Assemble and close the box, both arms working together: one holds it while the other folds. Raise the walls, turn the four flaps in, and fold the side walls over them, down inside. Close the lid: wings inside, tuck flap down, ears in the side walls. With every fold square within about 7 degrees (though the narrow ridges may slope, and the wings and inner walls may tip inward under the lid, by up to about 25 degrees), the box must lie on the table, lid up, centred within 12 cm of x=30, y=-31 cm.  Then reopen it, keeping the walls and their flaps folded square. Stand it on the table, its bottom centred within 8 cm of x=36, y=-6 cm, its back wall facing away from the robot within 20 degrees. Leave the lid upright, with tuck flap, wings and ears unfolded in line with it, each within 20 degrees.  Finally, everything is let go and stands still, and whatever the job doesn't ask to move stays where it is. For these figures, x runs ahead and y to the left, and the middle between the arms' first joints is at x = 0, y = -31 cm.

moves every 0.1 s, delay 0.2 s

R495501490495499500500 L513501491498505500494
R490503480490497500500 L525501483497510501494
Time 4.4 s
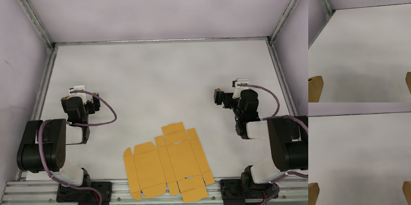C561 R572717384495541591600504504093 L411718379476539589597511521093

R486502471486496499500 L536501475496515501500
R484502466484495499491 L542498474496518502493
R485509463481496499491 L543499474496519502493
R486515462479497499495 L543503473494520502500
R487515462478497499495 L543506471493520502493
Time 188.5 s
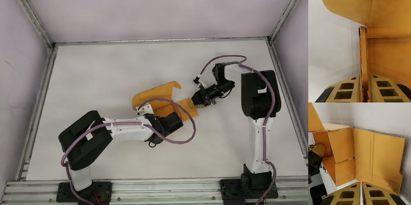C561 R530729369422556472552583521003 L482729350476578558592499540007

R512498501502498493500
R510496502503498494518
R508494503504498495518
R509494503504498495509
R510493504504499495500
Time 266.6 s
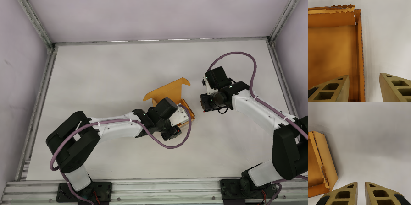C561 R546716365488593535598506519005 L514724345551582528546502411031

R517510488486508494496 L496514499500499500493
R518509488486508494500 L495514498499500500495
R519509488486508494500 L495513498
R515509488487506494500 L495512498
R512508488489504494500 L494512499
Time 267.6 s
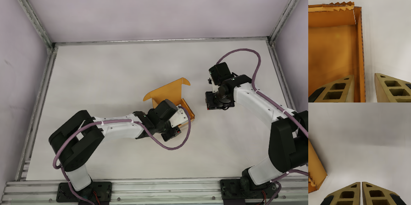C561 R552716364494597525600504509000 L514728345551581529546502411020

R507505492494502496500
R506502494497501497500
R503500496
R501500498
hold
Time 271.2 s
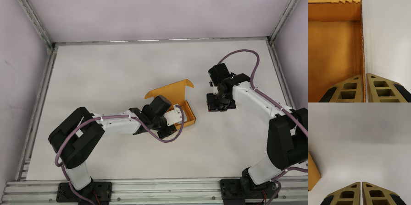C561 R554718361499598519600500506000 L512729345557580518534496406002

L479499485501516503500
L481499486500513503500
L481499486500513503500
L481500486501514503500
L481500486501513503500
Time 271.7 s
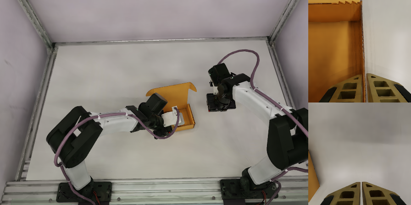C561 R554718361499598519600500506000 L510729343560580509519497402002

L483500488500509503500
L485500489500506503500
L486500490500504503500
L486499491500503503500
L486500491499502503500
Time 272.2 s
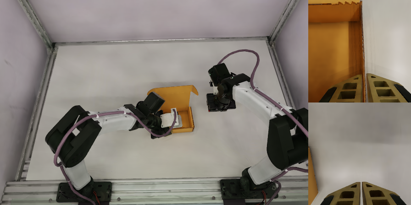C561 R554718361499598519600500506000 L508729342561579504509498400002

L489499493
L493500495
L497500497
hold
hold
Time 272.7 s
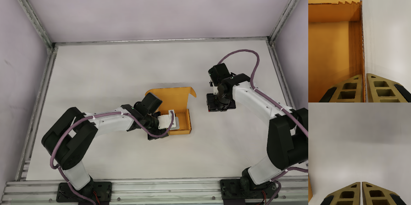C561 R554718361499598519600500506000 L505729340559581502507498400002

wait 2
R499501515495501500500
R498502530491501501500
R496503541488501501500
R493507541487500501500
R489508533486499500500
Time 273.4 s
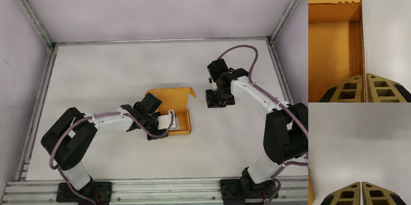C561 R553717367499599517600500505000 L505729339559581502507498400002

R485508531485498500500
R489508518487499500500
R481509508488499500500
R473510500487499499500
R463509506488500499500
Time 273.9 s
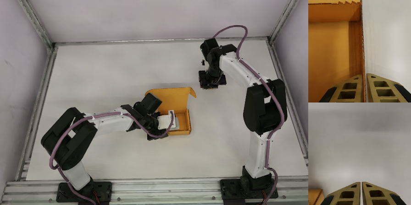C561 R549717385498599510600501505000 L505729339559581502507498400002

R454511502490500500500
R453513492490501499500
R458512486491503499500
R459511487491503499500
R463512489491504499500
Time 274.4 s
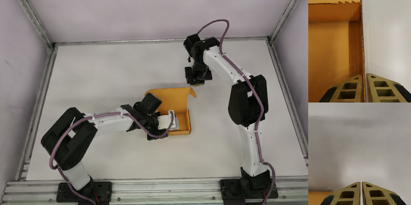C561 R533717389498600505600502508000 L505729339559581502507498400002

R469513491491504498500
R476514486489504498500
R482514482488503497500
R489514482488503497500
R494515480487502497500
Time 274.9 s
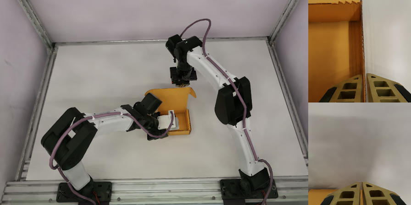C561 R519716388497600503600503507000 L505729339559581502507498400002

R497515479487502497500
R498515479487502497500
R498514482489501498500
R498514483489501498500
R499514483490501498500
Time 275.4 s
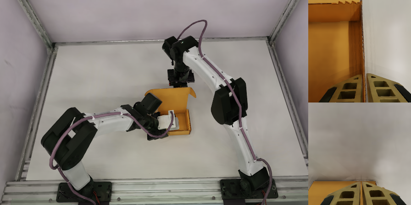C561 R518716383498600496600502506000 L505729339559581502507498400002

R501515482489501498500
R501515482489501498500
R501514483490501497500
R501512485491501497500
R501512486492501497500
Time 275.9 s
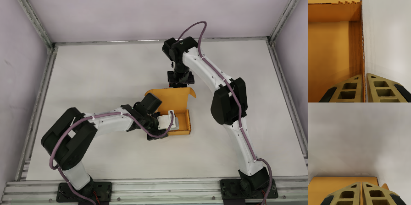C561 R517717381497600492600503506000 L505729339559581502507498400002

R501512487492501497500
R501512487492501498500
R500511488493501498500
R500511489493501498500
R500510492495500498500
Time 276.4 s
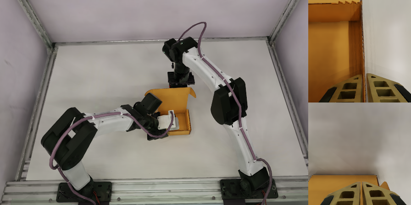C561 R518717380498599490600503506000 L505729339559581502507498400002

R500509495496500498500
R501505498
hold
R500498502
R500497502
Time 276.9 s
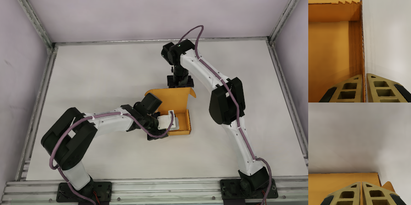C561 R518720377500599484600501505000 L505729339559581502507498400002

R500498503
R499498503
R499498503
R500498503
R500499502
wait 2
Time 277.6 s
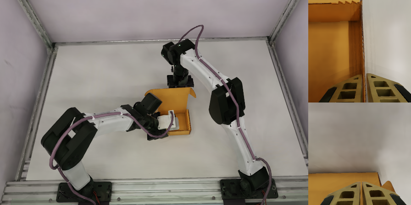C561 R518720377500599484600501505000 L505729339559581502507498400002

R504500497
R508500494499501500500
R513500493
R513494497
R514487503505500504500
R516481508508500505500
R518479511509500508500
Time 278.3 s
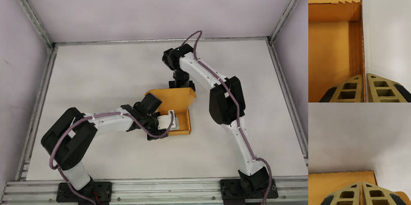C561 R521725372505597476600496505000 L505729339559581502507498400002

R519481511509500509500
R518484510508499516500
R517485510508499521500
R513485511509498527500
R508484513511498530500
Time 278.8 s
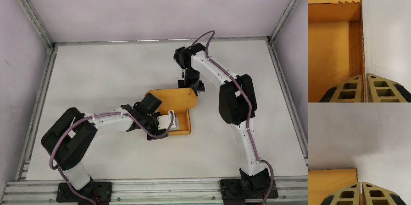C561 R529724372500597476600500503000 L505729339559581502507498400002

R502484512513498533500
R497484511515498534500
R493484510516499534500
R491482512518500534500
R490481513518500530500
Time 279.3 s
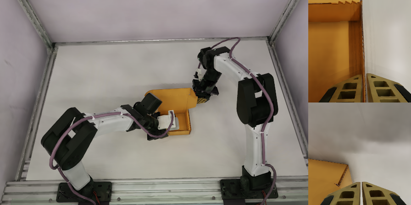C561 R537724371469592476595532498000 L505729339559581502507498400002

R490480513518500526500
R490479514517500523500
R491479512517501522500
R492479511517503524500
R493479509518504526500
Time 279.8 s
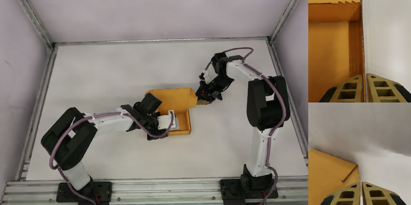C561 R536725371446582483584555497000 L505729339559581502507498400002

R493478509519506528500
R493476511521508529500
R492475512522510528500
R491473514522511526500
R492472516520507519500
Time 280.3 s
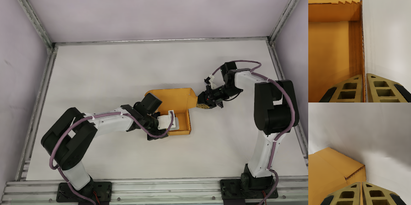C561 R536726368425565494566575494000 L505729339559581502507498400002

R494471519518504514500
R496471519517502510500
R498474513514501507500
R498476509512500506500
R499478507512500506500
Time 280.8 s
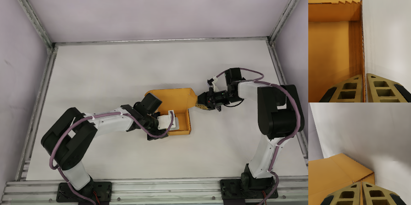C561 R534725370416554506554584495000 L505729339559581502507498400002

R499480506511500505500
R499487505508500503500
R500495505504500501500
R500500503
R501502501
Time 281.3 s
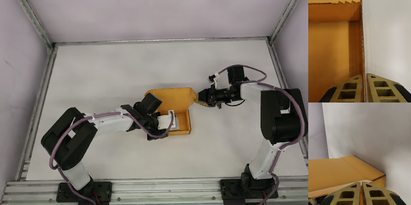C561 R533719372413549511549587503000 L505729339559581502507498400002

R501503501
R501503500
R501503500
R500503500
R501503500
R501503500
R501502500
R500502500
R502504505499499505500
R504507511499499510500
R502509513499499514500
R498507513501498517500
R491501509503497516500
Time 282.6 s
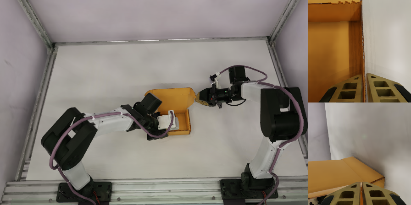C561 R535720373411545511545589500000 L505729339559581502507498400002

R488498505504497514500
R490498498503498510500
R492501491501498507500
R494502487499498504500
R496500486500498503500
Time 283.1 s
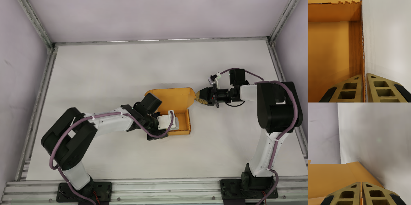C561 R534722376406533512533594503000 L505729339559581502507498400002

R497498485501498503500
R497496485501498503500
R496492485502498503500
R495488487504498502500
R495486490504498502500
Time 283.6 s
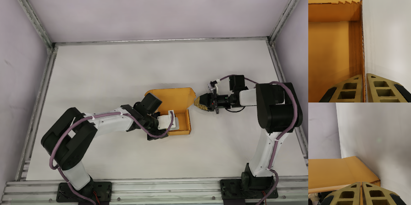C561 R534725371406532511532595499000 L505729339559581502507498400002

R495486492504498502500
R495488492504498502500
R495490489503498502500
R494489489503498502500
R493488489503498502500
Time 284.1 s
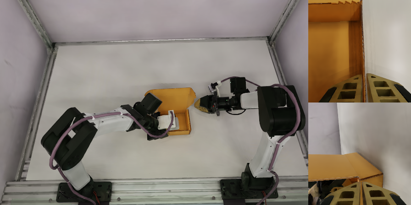C561 R534724368406532511532595500000 L505729339559581502507498400002

R493488491503498502500
R493489494503498502500
R494491496503497502500
R494492496503497502500
R494492496503497502500
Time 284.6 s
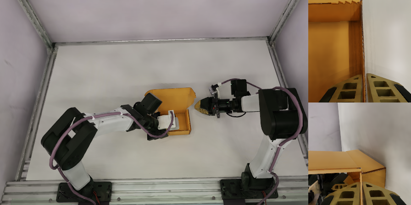C561 R534723366406531512531595500000 L505729339559581502507498400002

R494492496503497502500
R495492496503498502500
R497494497503498501500
R498497499
hold
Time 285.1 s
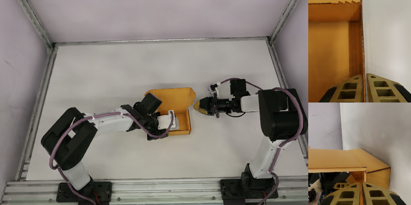C561 R533721365405530511530595502000 L505729339559581502507498400002

hold
hold
hold
R509501504500498500500
R518501507499495499500
R520503516496491494500
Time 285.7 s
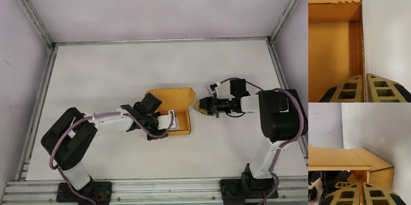C561 R532721364405529510530595504000 L505729339559581502507498400002

R520512520491489489500
R512520515485487483500
R508526509481486477500
R503528502479488473500
R498529497479488471500
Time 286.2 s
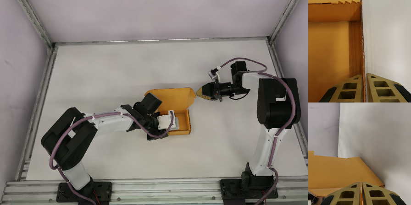C561 R536717378406534504535592516000 L505729339559581502507498400002

R494529487479491472500
R494529484480493472500
R498529477481498475500
R501527476483501478500
R505525474485503483500
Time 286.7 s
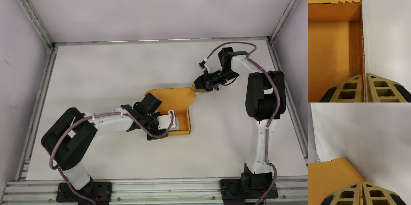C561 R531720384421560489558580517000 L505729339559581502507498400002

R508521473487503488500
R510514476491503491500
R510505482496503493500
R509500485498502494500
R509499485499502495500
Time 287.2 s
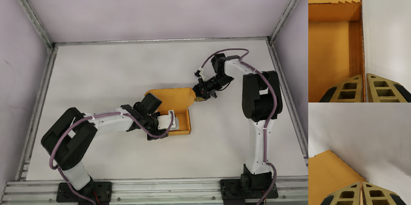C561 R531727376429567480567573508000 L505729339559581502507498400002

R510502485498502495500
R511504484497502495500
R512503485498502496500
R512503485499503497500
R510501485500504500500
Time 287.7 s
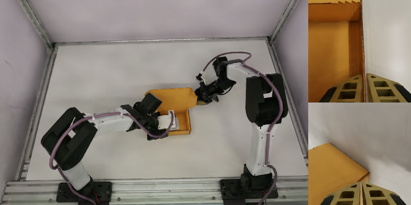C561 R532726372429568481568573508000 L505729339559581502507498400002

R509499487502505503500
R507495490503507508500
R504491492503509513500
R500487494504511517500
R497485496504512519500
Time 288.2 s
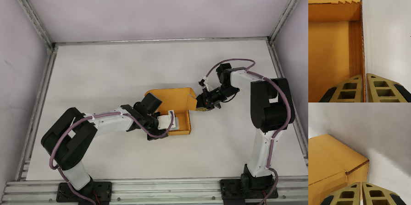C561 R533726365427566483566575509000 L505729339559581502507498400002

R496484499505513520500
R495483502505514520500
R497487506504511514500
R499489509502507509500
R501492512501505505500
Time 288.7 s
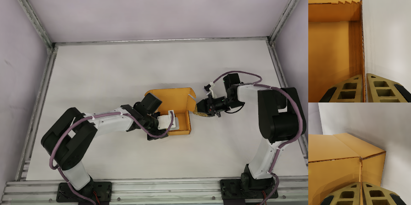C561 R531723359412548497548588506000 L505729339559581502507498400002

R503495507500504503500
R504498505499503501500
R504499503498503501500
R504500501498503500500
R502500500
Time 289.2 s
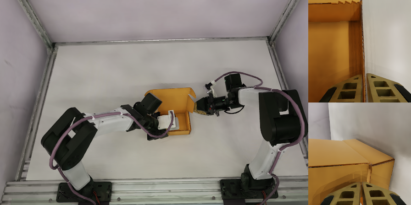C561 R531720362410543502543590507000 L505729339559581502507498400002

hold
hold
hold
hold
hold
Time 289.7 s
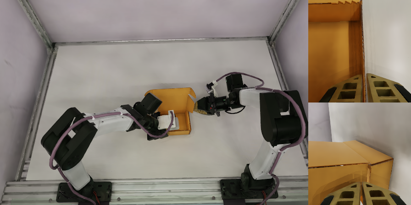C561 R531720362410543503543590504000 L505729339559581502507498400002

R498499499501502502500
R496496498502504504500
R494495498502506506500
R491493501503506507500
R489492504504504506500
R488492504504502504500
